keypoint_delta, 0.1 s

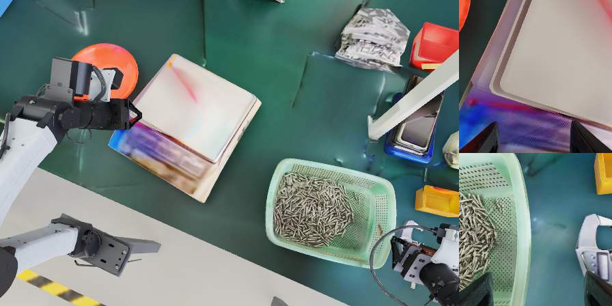R 397 748 9, -2 80 60, 95 20 -24, 68. L -242 720 308, 36 86 35, 93 -33 -15, 51. Camera 875, 0 96 28, 100 0 0

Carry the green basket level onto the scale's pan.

R494501501487489507494499508 L528499480497501507487500505
